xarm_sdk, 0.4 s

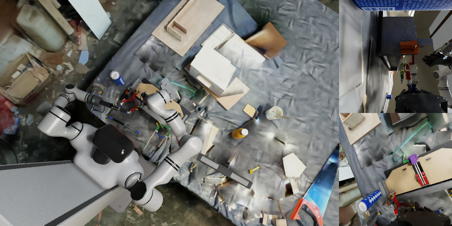R 306 60 180, -2 34 -94, -37 -88 -30, 12. L 198 145 85, 33 -94 0, -3 0 100, 9. Camera 179 -200 1321, 14 11 -98, 63 -78 0
right.set_servo_cartesian([305.9, 60.3, 180.3, -162.1, 8.1, -20.3])
right.set_gripper_position(165)
left.set_servo_cartesian([198.5, 144.9, 85.0, 89.8, -1.5, 19.1])
left.set_gripper_position(117)

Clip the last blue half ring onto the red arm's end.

right.set_servo_cartesian([305.9, 60.4, 180.2, -162.2, 8.2, -20.4])
right.set_gripper_position(156)
left.set_servo_cartesian([204.3, 143.1, 85.5, 89.7, -1.6, 19.5])
left.set_gripper_position(0)
